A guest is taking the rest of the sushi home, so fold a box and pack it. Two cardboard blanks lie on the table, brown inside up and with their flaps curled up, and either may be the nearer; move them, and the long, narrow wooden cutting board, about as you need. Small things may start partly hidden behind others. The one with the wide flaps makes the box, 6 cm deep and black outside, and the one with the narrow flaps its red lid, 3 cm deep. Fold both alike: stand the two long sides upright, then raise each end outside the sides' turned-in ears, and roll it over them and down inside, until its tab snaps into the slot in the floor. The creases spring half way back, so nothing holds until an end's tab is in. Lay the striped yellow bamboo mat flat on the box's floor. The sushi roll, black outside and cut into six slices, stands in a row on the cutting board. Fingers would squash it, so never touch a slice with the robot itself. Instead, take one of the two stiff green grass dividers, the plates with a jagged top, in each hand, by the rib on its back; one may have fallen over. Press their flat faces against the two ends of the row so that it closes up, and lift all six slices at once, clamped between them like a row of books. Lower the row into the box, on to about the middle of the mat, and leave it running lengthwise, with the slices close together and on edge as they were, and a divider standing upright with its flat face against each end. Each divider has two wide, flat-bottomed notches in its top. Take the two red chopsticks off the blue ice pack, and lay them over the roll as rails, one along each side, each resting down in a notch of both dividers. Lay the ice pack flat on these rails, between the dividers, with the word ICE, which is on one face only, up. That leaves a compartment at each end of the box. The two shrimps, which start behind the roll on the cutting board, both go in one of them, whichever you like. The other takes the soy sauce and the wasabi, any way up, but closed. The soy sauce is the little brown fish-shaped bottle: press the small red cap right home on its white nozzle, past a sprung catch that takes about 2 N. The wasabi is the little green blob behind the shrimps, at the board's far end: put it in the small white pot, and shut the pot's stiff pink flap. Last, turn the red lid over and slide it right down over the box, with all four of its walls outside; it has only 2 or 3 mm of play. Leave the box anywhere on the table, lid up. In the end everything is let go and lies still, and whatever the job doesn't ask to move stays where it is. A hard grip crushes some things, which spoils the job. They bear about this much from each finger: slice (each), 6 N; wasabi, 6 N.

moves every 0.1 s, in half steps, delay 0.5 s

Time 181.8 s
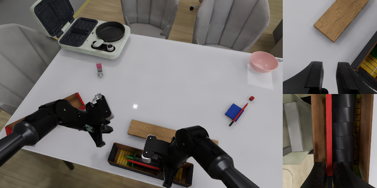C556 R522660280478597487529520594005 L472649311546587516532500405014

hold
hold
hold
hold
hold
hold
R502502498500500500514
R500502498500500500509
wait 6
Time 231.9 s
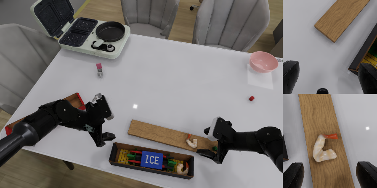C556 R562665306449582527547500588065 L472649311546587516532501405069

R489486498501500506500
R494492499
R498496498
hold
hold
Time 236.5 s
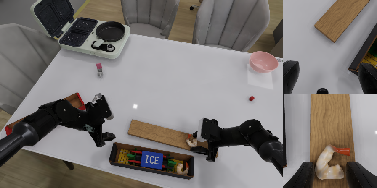C556 R555671307448584515531501595037 L472649311546587516532501405069

R500500500500500500509
hold
hold
hold
R500452498497500495500
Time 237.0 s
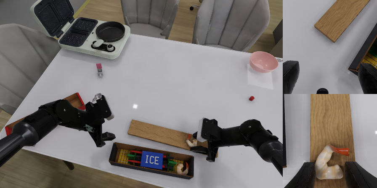C556 R555671307448584515531501595034 L472649311546587516532501405069

R499404496495500487500
R483382469492506473500
R467384444489512461500
R454426416488504447500
R451462402486496440500
R461494410490486439500
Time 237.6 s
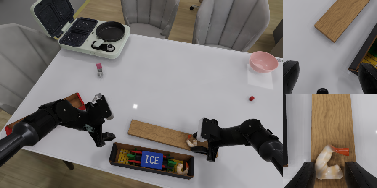C556 R555669307450585514530502595034 L472649311546587516532501405069

R472514422491480441500
R491526459495484452500
R506532488498492464500
R514538507500498473500
R515544511499500476500
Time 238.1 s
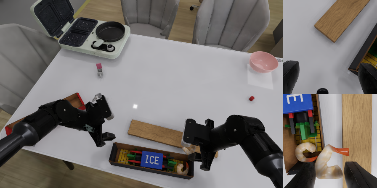C556 R546650292477597505529502596034 L472649311546587516532501405069

R513540513499498480500
R511534514502498481500
R511524514503496487500
R511516514506496490500
R511512514505496493500
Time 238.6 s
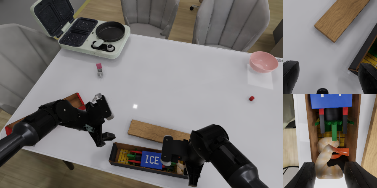C556 R542653284502600498522501598034 L472649311546587516532501405069

R511510514505496493500
R511508514505496493500
R511508514505496493500
R509508512505498495500
R506504509
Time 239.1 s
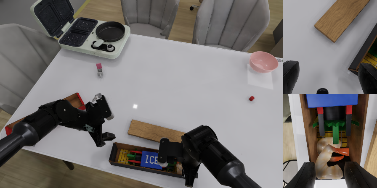C556 R542656283508600496523502597034 L472649311546587516532501405069

R503502503
hold
hold
hold
hold
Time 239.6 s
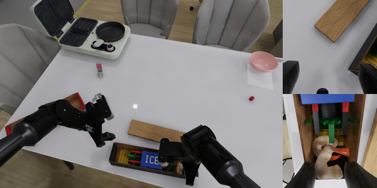C556 R543657285511599498522499598034 L472649311546587516532501405069

R500500500500500500518 L500500500500500500495
R500500500500500500518 L500500500500500500495
R500500500500500500510 L500500500500500500490
L500500500500500500490
L500500500500500500490
L500500500500500500490
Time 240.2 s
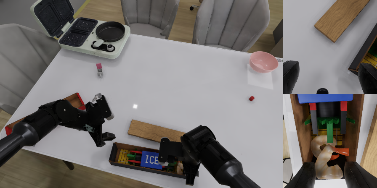C556 R544657285511599499522499598038 L472649311546587516532501405068

L500500500500500500490
L500500500500500500490
L500500500500500500490
L500500500500500500490
L500500500500500500491
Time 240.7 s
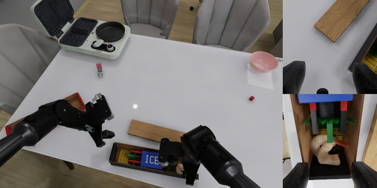C556 R544657285511599499522499598051 L472649311546587516532501405052

L500500500500500500494
hold
hold
hold
hold
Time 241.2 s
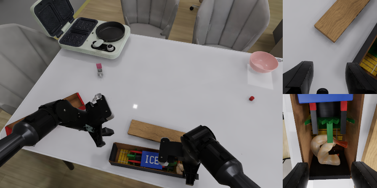C556 R544657285511599499522499598051 L472649311546587516532501405034

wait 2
R515476519515500505500
R530452540531498511500
R561450562531500511500
R589460576523500509500
R607474564515516511500
R608476551514530517500
R596482527515544521500 L541502517
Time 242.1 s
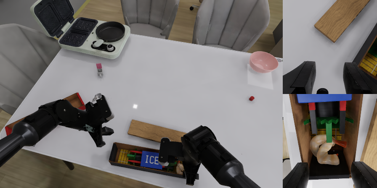C556 R544656286510599502522496598051 L472649311546587516532501405030

R587480513516552523500 L582502537500500502500
R580482498516556525500 L615500547505498503500
R578484490516560525500 L626496549507496503500
R575486489518562525500 L630496538508496500500
R575486489519562522500 L630494532509496496500
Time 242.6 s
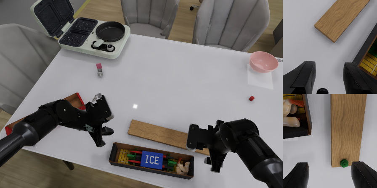C556 R564652295505599511533488594051 L473649311546588516532500405030

R575486487521562522500 L632492521513496493500
R575486487521564520500 L635488514514496491500
R575484485523564519500 L637486506514496489500
R574484483524564517500 L637482497515498486500
R574484481526564517500 L635478490515498484500
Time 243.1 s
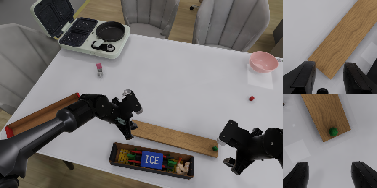C556 R583651290497598518568489573051 L495653318543589515532500405030

R575486479526566515500 L635472481516498482500
R575484477526566515500 L635468473516498480500
R574484475525566513500 L634464465515500476500
R568484476525560511500 L630462458515500474500
R563486477525556509500 L629458452514502472500
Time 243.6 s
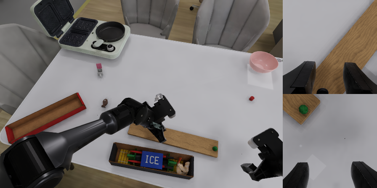C556 R598651281496596528592493538051 L522660317544588517533501406030

R554486484522546505500 L616452453514502472500
R547486489519540504500 L609444455514502472500
R536484498517530502500 L590438465515502474500
R530486504515524503500 L577440468513502476500
R522486507513518501500 L559436480514502478500
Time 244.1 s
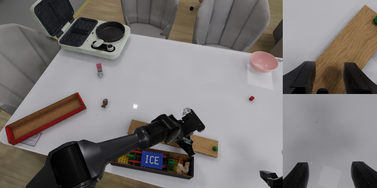C556 R610651271503592539600498497051 L546666308549585518534501406030

R517488511510512500500 L548424493513502476500
R515488513510510500500 L536418504514502478500
R513488513510510500500 L528420508514502480500
R513488513510510498500 L525418509514500480500
R513488513510508498500 L523418509514500480500
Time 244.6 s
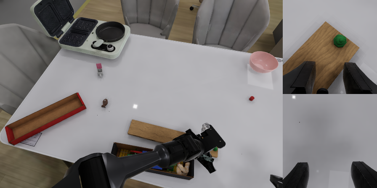C556 R615651266508590543598502478051 L562671297554583518533499406030

R513490511508506498500 L525420509514502480500
R508494508506504501500 L523420509514502482500
R505496505 L520426508512502483500
R503498503 L515440505509502488500
L509464504504500491500
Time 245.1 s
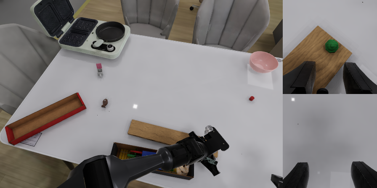C556 R615650267509589544597502476051 L565672296555582518534498406030

L502488502
hold
hold
L498504500
L498504500
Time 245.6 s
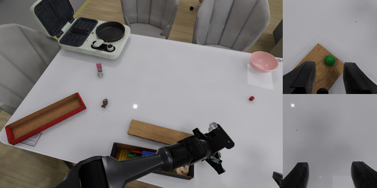C556 R616650268510588547596503473051 L568663297561576522533501406030

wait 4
L507516505497500507500
L512526508496500511500
L514534509495500515500
L507534505495500515500
L503532503497500513500
L503526503496500509500
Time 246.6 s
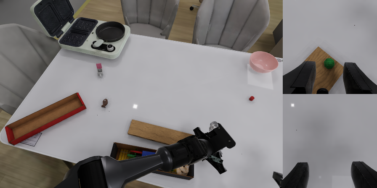C556 R616650268510588547596503473051 L568662297561576523533501406030

L503522503497500507500
L503520503497500507500
L503520503497500507500
L503520503497500507500
L501518504497500507500
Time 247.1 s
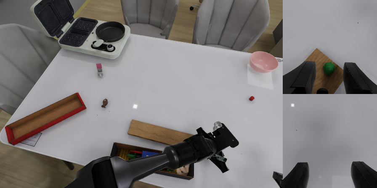C556 R616650268510588547596503473051 L571667298557579521533501406030

L497512503
L494506501
L494504501
L496502501
L494502501
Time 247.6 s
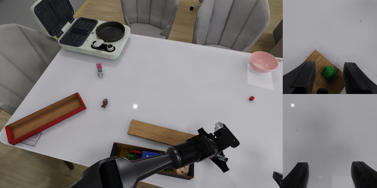C556 R616650268510588547596503473051 L573670299555581520533501406030

L496502501
L496502501
hold
hold
L500500500500500500495
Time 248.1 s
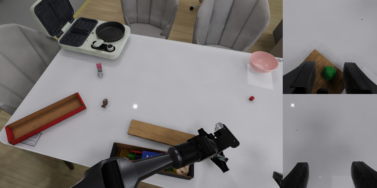C556 R616650268510588547596503473051 L573671299554582520533501406030

L500500500500500500495
L500500500500500500495
L500500500500500500495
L500500500500500500495
L500500500500500500495
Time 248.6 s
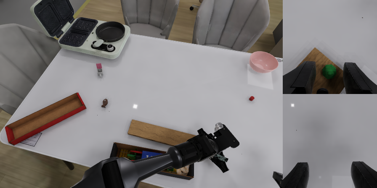C556 R616650268510588547596503473051 L572671299553582520533501406029

L500500500500500500495
L500500500500500500495
hold
hold
hold
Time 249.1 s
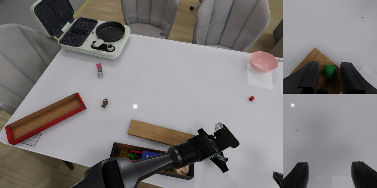C556 R616650268510588547596503473051 L572671299553582520533501406020

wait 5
R500500500500500500495 L481458498505500493500
R500500500500500500495 L464416494507498484500
R500500500500500500490 L446414535507488484500
R500500500500500500490 L440422579507478484500
R500500500500500500490 L432458616504468491500
R500500500500500500490 L426490632500464498500
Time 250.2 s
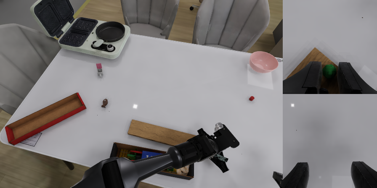C556 R616650268510588547596503473050 L572671298553582519533501406016

R500500500500500500490 L425502630498464500500
R500500500500500500490 L424504624498466502500
R500500500500500500490 L418504617498466502500
R500500500500500500490 L413506614498466502500
R474502531500480500490 L409508613498464502500
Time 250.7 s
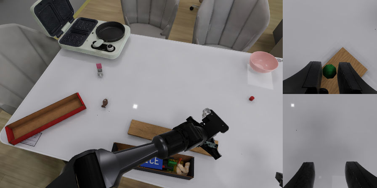C556 R616650268510588547596503473034 L561658309556578528544500410016

R448506561502458502492 L405506612499464504500
R425508583505442503493 L399506607499464504500
R411508588505436505495 L396508602499464504500
R401508586505434505495 L391508597498464502500
R395506581507434505500 L388510593497464503500
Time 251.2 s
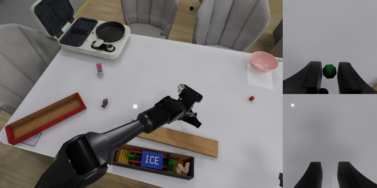C556 R616650268510588547596503474015 L545657334547579539565499424016

R386506575508434506500 L383508590497464503500
R380506568510434506500 L380508587499464504500
R373504562510434508500 L375508580499464504500
R367502555512434508505 L372508576499464504500
R367500545512438509500 L369508571499464504500
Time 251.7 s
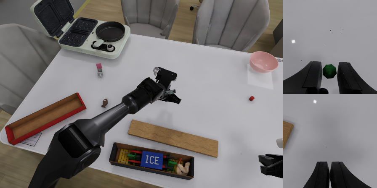C556 R604652286490586550599505512000 L524657355535580548582499443016

R371496536512442509500 L366508568499462504500
R383494525510450510500 L362510560499462504500
R393492518510456510500 L361510556499462504500
R410490508509462510500 L359510549499464504500
R421486504507468511500 L358508543499464504500
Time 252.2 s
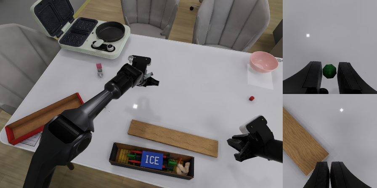C556 R583655303467583546585504553000 L501658372522581554594498465016

R438484498504476509500 L369508536499466504500
R452480495504482509500 L378508532499468504500
R463480490502488508500 L401508525497474505500
R471478488502490508500 L416508519497480505500
R475478487500492508500 L441508511497486505500
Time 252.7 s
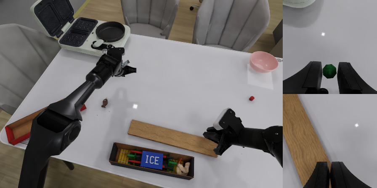C556 R564658311453579540566502576000 L474658384507582557600498491016

R476480487500492508500 L457508508499490504500
R476480487500492508500 L474508504499494506500
R476480487500492508500 L482508502499496506500
R481482488499494506500 L486506501499498506500
R486484493 L488506501
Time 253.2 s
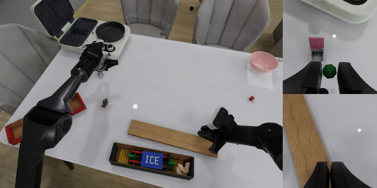C556 R560658313450578538561500579000 L454658390496582557600498509016

R493488497 L488506501
R498492498 L488506501
L490506500
L492504500
L496502499
